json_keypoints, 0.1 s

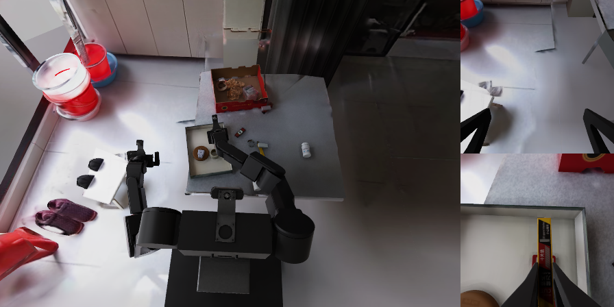R 583 80 63, 61 16 -77, 26 -97 0, 14. L 432 408 100, 78 3 -62, 2 -100 -3, 99. Camera -160 -11 1255, 47 1 -88, 4 -100 1
{"right": {"points": [509.4, 60.8, 155.4, 578.7, 96.4, 62.7, 587.5, 63.4, 62.8]}, "left": {"points": [338.3, 404.0, 174.2, 433.3, 348.2, 98.0, 431.1, 467.1, 101.1]}}

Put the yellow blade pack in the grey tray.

{"right": {"points": [505.4, 62.6, 138.5, 574.7, 91.9, 44.5, 579.9, 72.6, 44.5]}, "left": {"points": [338.1, 404.0, 174.0, 433.2, 348.1, 98.0, 431.0, 467.0, 101.0]}}
